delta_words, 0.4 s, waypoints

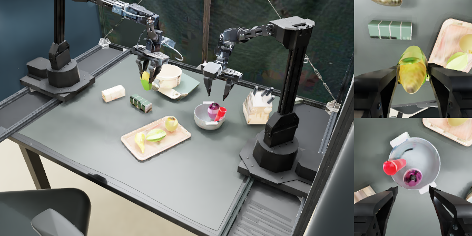R 149 699 1017, -14 97 -22, -87 -1 50, 54. L -112 644 1050, -14 97 -18, 75 -1 -66, 32. Camera 803, 0 62 78, 100 0 0

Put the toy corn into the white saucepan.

R right 0 tipaway 0 open 1 L right 51 down 12 away 141 tipnear 1 cw 4 tipleft 3 close 32
